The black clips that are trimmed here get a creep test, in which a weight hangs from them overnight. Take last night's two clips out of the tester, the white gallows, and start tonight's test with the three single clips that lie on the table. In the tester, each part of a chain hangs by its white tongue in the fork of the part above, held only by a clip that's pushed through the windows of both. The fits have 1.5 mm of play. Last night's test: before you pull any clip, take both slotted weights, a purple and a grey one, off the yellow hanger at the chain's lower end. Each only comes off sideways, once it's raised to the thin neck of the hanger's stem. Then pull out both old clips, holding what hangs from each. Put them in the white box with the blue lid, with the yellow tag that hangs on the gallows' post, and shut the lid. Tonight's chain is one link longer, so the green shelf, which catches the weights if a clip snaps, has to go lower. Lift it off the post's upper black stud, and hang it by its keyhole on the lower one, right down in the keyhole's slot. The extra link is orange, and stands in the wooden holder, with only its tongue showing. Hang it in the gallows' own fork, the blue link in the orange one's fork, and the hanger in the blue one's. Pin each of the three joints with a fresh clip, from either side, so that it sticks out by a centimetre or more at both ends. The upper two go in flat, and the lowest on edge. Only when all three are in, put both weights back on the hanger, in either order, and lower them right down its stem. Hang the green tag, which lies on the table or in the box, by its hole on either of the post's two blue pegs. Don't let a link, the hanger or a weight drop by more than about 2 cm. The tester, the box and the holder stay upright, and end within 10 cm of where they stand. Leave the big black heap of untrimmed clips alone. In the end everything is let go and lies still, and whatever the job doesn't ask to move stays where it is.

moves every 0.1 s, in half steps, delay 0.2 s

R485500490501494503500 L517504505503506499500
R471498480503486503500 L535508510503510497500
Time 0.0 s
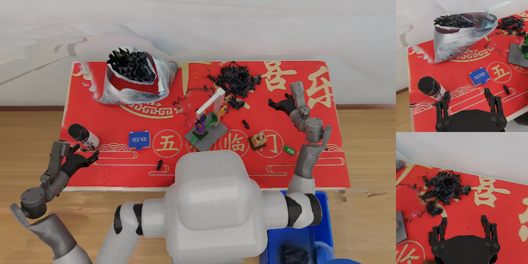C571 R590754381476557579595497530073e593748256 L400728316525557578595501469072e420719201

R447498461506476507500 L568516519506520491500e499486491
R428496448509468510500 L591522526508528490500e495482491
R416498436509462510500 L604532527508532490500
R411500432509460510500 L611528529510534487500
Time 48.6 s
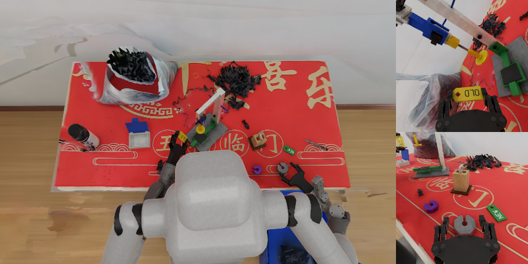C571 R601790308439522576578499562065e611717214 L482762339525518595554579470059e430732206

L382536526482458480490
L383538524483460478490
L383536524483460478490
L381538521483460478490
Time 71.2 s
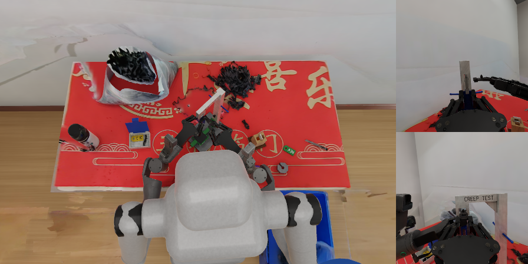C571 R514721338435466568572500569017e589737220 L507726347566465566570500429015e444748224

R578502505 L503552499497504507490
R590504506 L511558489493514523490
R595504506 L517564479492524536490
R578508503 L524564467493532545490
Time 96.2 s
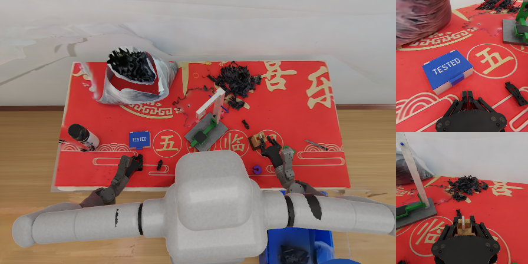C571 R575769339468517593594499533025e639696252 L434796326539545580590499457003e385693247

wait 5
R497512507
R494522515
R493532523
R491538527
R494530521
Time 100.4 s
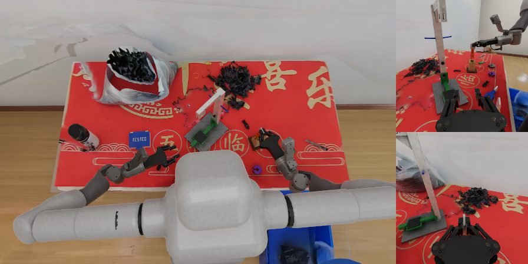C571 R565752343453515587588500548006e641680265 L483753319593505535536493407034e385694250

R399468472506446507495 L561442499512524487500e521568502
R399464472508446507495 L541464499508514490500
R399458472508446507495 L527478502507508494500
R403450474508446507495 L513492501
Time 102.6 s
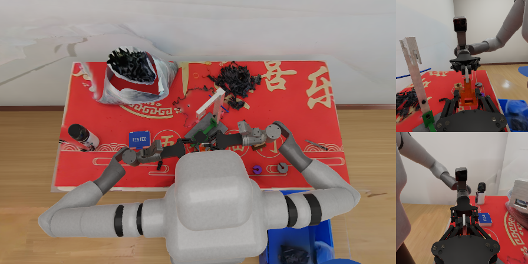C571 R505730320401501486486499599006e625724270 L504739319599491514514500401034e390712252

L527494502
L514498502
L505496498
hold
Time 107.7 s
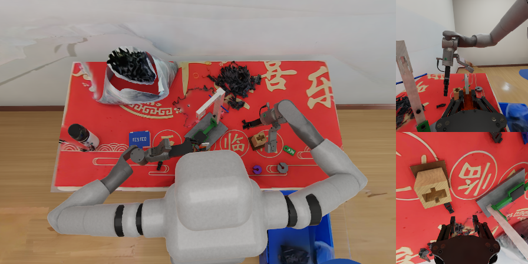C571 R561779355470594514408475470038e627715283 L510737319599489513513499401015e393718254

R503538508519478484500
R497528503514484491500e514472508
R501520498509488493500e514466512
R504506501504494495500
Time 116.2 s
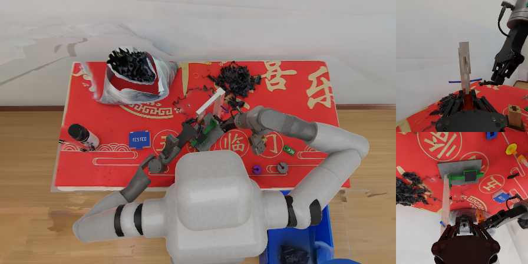C571 R524733341465589528429495430017e621694306 L507734348569474568570500429015e406734246

R464454483511498500490
R474470490508498501490
R488488497e500458500
R495496496e507454492
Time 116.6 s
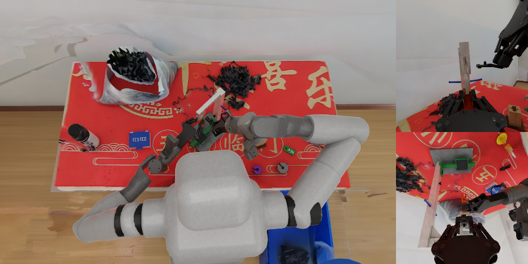C571 R516722336465587534430500428017e616681314 L507734348569474568570500429015e406734246

R505496504
hold
hold
Re504482495
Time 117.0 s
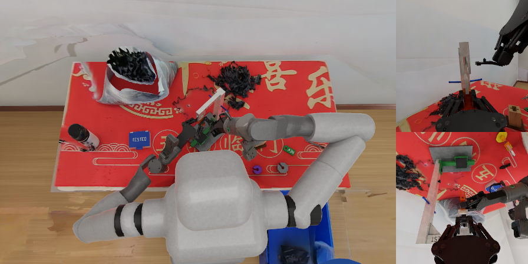C571 R515721336465587535430501428017e616676314 L507734348569474568570500429015e406734246

Re504482495
hold
hold
hold
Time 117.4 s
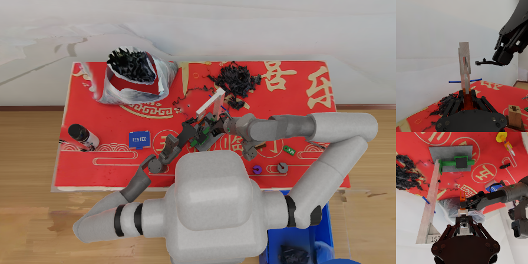C571 R515721336464587535430501428017e616674313 L507734348569474568570500429015e406734246

hold
R499502502503496503490 L499498497
R499502504504492506490 L499496497503500499490
R499506502504490506490 L501494498
R499504502506490507490e522498477
R500506500506490507490e522496477 L500494500
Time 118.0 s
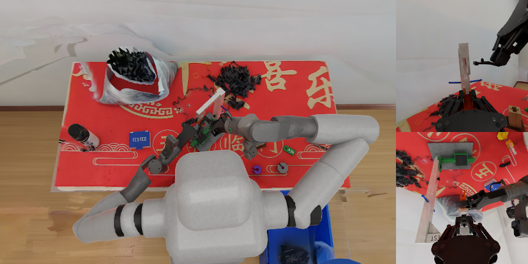C571 R515721337461584536433501426017e618675312 L507733347569473568570500429015e406734245

R505504504507492505490 L500490500
R502506501504492506490 L500486500
R499504502504492506490 L500486500
R502504501 L498478499
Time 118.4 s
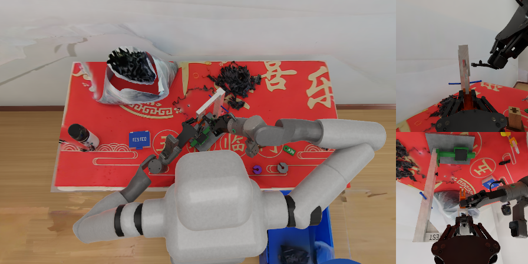C571 R514721338454580538438501421017e622676307 L507732347569473568570500429015e406734245

R503504499 L497470501
L500470500
L500474500
L500484500
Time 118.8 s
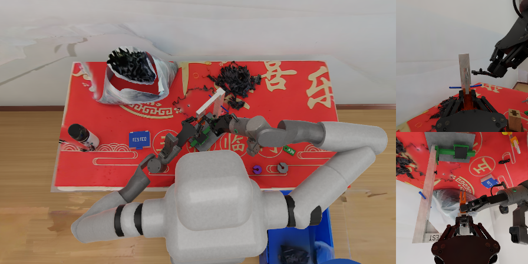C571 R514722338451579538440501420017e624678305 L507728347568473568570500429015e405733246

L500492500
hold
hold
hold
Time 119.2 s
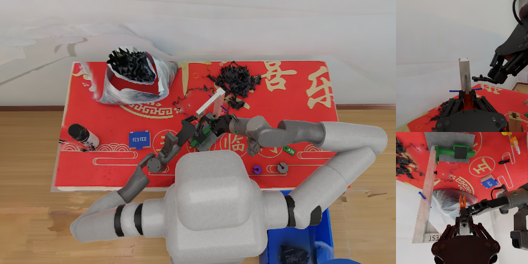C571 R514722338451579537440501420017e624679306 L507726347569473568570500429015e405732246

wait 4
R497498501
R495498502 L500502500
R494500504
R496500505
R498500506
R500502506
R500504506
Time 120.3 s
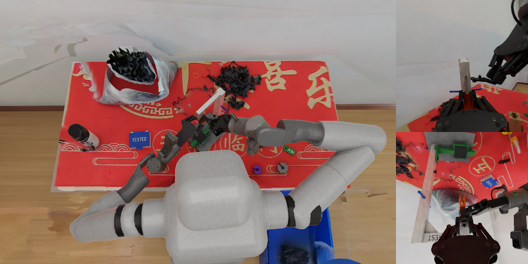C571 R514722338451579537440501420017e624679306 L507726347569473567570500429015e404732246

R500504504
R499502504
R497502503
R496500500
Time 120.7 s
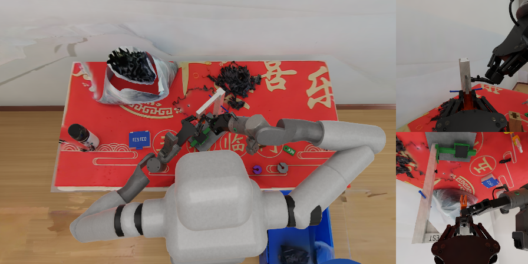C571 R514722339451579537440501420017e624679306 L507726347569473568570500429015e404732246

R496500499
R496500500
R496498500e497488501
R496498500e499488502
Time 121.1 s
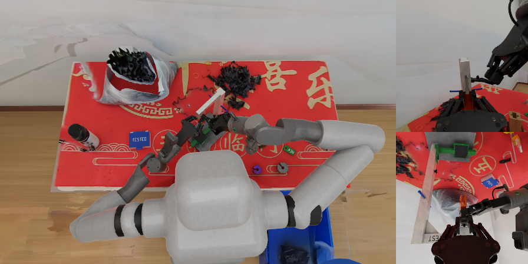C571 R513722339451579537440501420017e623679307 L507726347569473568570500429015e404732246

R497498503 L500498500
R497500503
R499500504 L498498499
R499502504 L498496499
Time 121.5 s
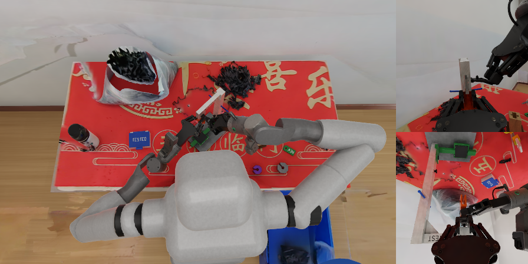C571 R513722340452579537440501420017e623677307 L507726347569473568570500429015e404732246

R498502506 L499496497
R497502503 L499496497
R496500505
R494498504497504497490 L499498502
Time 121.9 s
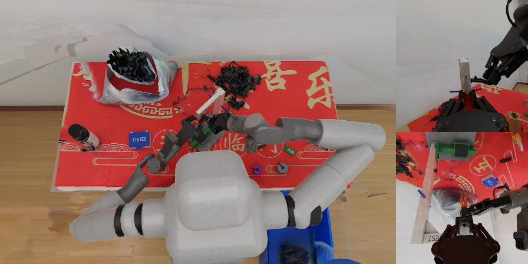C571 R513722340451579537440501420017e623677307 L507726347569473567570500429015e404732246

R493496501494508493490 L501500503
R493498501495506496490
R495498502
hold
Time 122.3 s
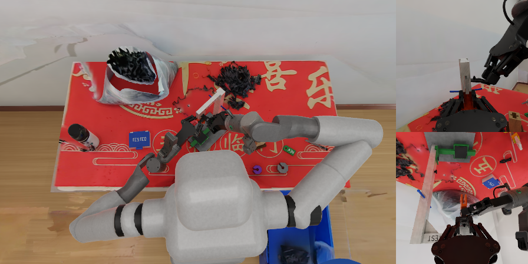C571 R512722340454581537438501422017e620676310 L507726347569473567570500429015e404732246

hold
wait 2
R497500501498502499490
R497498501499504497490
R496498500499504497490
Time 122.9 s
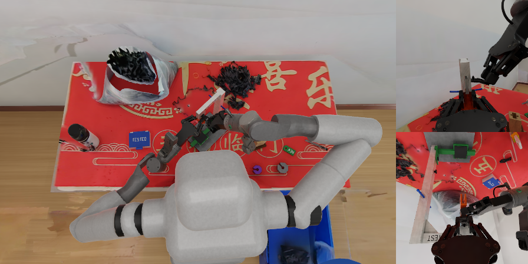C571 R511721340455581536437500422017e619675311 L507726347569473567570500429015e404732246

R496498500499504497490
R495498502497504497490
R495498502497504497490
R494498504499504497490
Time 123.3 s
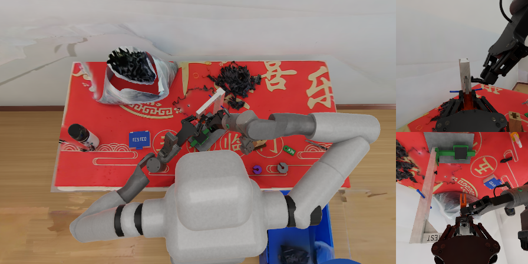C571 R511721341458583537435500424017e617673313 L507726347569473567570500429015e404732246

R491498505499504497490e486472507
R489498506497504497490e482468508
R487496510497504497490
R487496512
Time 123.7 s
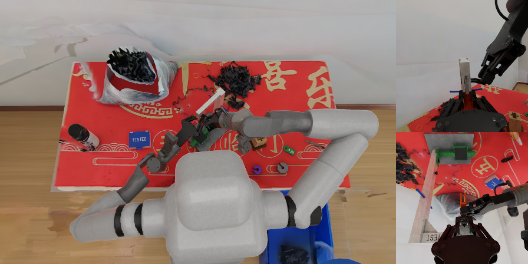C571 R510721341461584536432500426017e614670315 L507726347569473567570500429015e404732246

R487498510499504497490
R491500505e487478506
R495500502e496482500
hold
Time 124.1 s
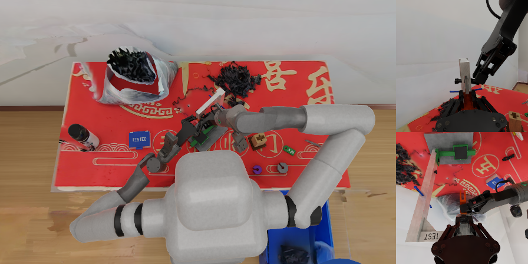C571 R507721343463586536430500428017e610667317 L507726347569473567570500429015e404732246

hold
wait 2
R500498500500500500536 L498500499500500500540
R500498500500500500536 L498500499500500500540
R500500500500500500529 L500500500500500500540
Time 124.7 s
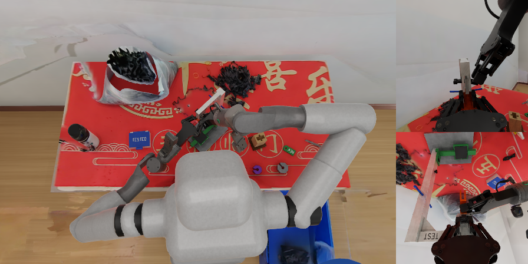C571 R507721344464586536430501428020e610665317 L507726347569473567570500429018e404732246

R500500500500500500510 L500500500500500500531
L500500500500500500517
L500500500500500500508
hold
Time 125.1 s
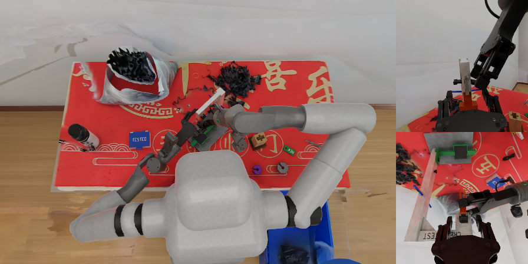C571 R507721343464586536430501428051e610665317 L507726347569473567570500429066e404732246

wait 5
R510492491 L489502489
R520484482 L478504478
R526478478 L464506466
R528478474499498497500 L456506459
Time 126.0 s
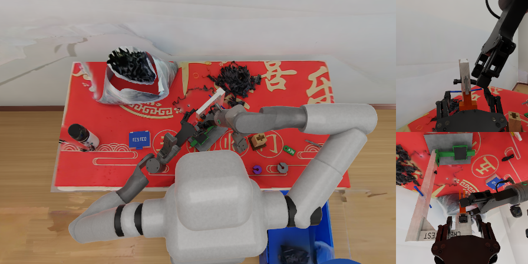C571 R508720342464586536430500428052e611664316 L506726346569472567570500429071e403730245

R523512468493494491500e509474484 L456526459497510512500
R520544467487490484500e494480498 L457544463495522524500
R518584460482488480500 L445572465492532536500
R510606459482488480500 L434594465491536544500
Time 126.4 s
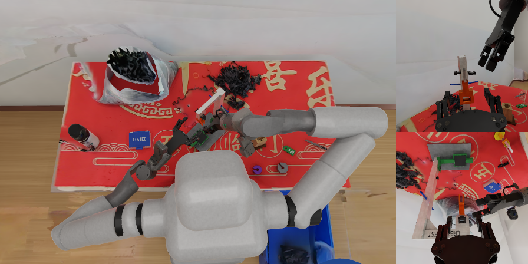C571 R513720336466589532432500426052e613662313 L498728338573476564566502425071e395718242

R510618452482486480500 L426602470492536546500e472424517
R510618448482486480500 L425600472491536544500e487452512
R514618443484486481500 L421600471488536545500
R515616441486486481500 L418594469490536546500
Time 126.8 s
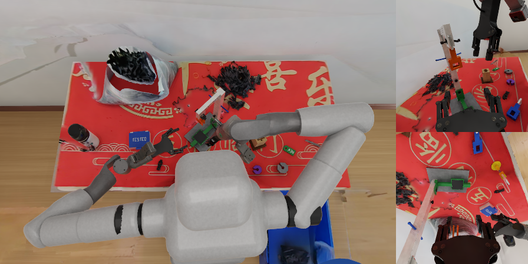C571 R515740329477595519439501421052e608666318 L486747330591503542541513410071e387701246

R518614438484488481500 L416588468491536544500
R521614437484488481500 L414586468489536543500
R520612439485488483500 L415582470488534540500
R520612439487488484500 L417580471489534539500
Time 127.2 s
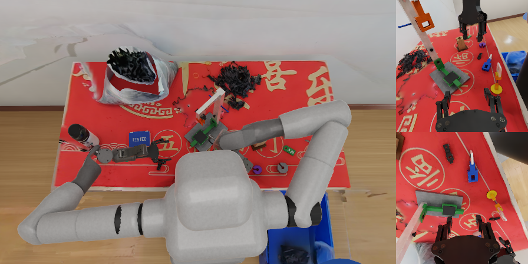C571 R518763318488599509447501415052e601676324 L470767321592536513509513401071e386698249

R516596450489490485500e458548513 L437570479489528532500
R512578460490492487500e461536510 L457560489490522526500
R507552477494494493500 L479542494493516517500
R506534485495496496500 L492526499497510507500
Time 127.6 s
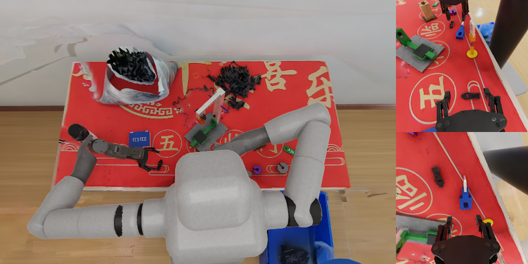C571 R521783308499600501454500411052e593687327 L455783314579560488482503402071e388705252

R503516493 L498512499499506504500
R501506496 Le499496508
Le496490505
L496500500
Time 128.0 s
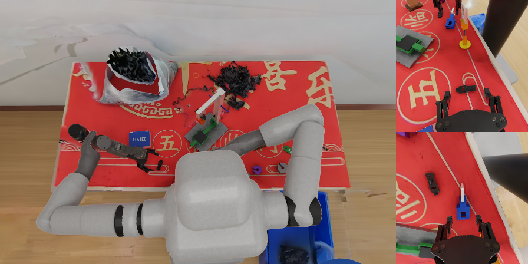C571 R522789306501600498456499410052e590691327 L453788313575564481475500403071e390710255

hold
hold
hold
hold
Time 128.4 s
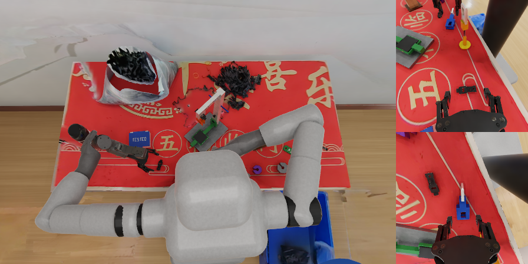C571 R522789306501600498456499410052e590691327 L453788313574564480475500403071e389709255

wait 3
R500516500 L507516499
R500532500 L512530498
R501538498 L519536497
R501538498 L519534497e504510512
